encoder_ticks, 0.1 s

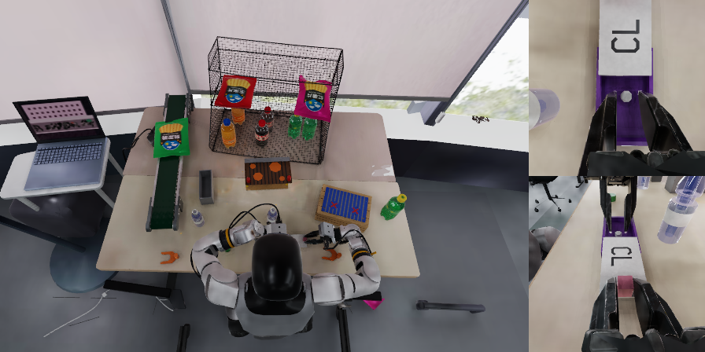R joints -20 -55 31 26 38 -28 80, 223 -137 40, -2 91 -42, 100 3 1, 14. L joints -50 34 -52 -26 -26 72 -36, 217 -23 32, 2 -54 -84, -100 -4 0, 19. Camera -146 44 1126, 51 -2 -86, -1 -100 2
1820,1419,2403,2340,2475,1725,2962,14,1477,2433,1457,1747,1757,2867,1637,19

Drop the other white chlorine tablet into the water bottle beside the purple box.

1820,1419,2403,2340,2475,1725,2962,0,1485,2433,1449,1759,1764,2849,1639,19
